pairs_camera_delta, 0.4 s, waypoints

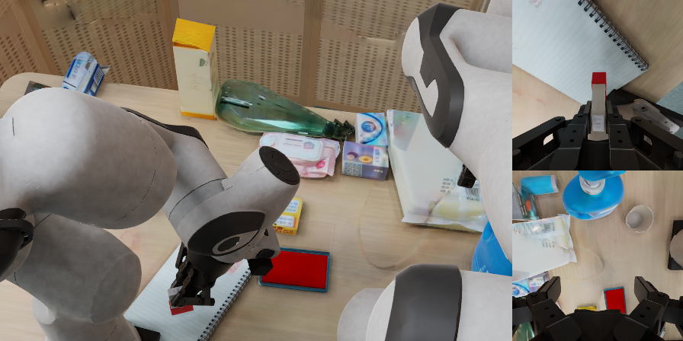R 312 -17 941, -1 64 77, -27 74 -61, 85. L -125 201 1042, -48 64 60, 26 76 -60, 14. Camera 1041, 0 -62 -79

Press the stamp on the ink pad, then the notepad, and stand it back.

L: position x=-50 y=-133 z=+70 rotation rx=-0.4 ry=+10.1 rz=+12.9 grip=-14
